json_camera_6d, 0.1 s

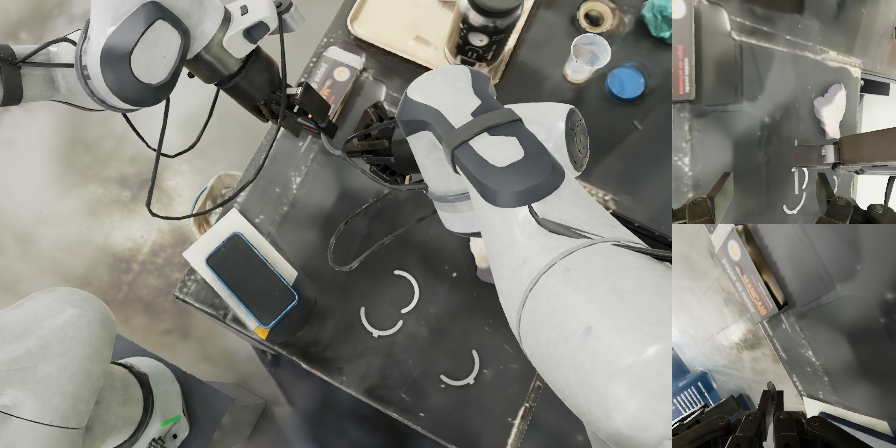R 25 -110 910, -64 -5 77, 39 84 38, 7. L -31 -135 896, 61 44 66, 69 12 -71, 71. Camera 1009, 0 -26 -97
{"right": {"position": [0.025, -0.110, 0.910], "rotation": [0.662, -0.541, 0.519, 0.387, 0.840, 0.381], "gripper": 0.007}, "left": {"position": [-0.031, -0.135, 0.896], "rotation": [0.393, -0.891, 0.228, 0.689, 0.121, -0.714], "gripper": 0.071}}

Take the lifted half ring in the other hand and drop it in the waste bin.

{"right": {"position": [0.025, -0.110, 0.910], "rotation": [0.662, -0.540, 0.519, 0.387, 0.840, 0.381], "gripper": 0.005}, "left": {"position": [-0.019, -0.134, 0.888], "rotation": [0.380, -0.892, 0.246, 0.656, 0.072, -0.752], "gripper": 0.071}}
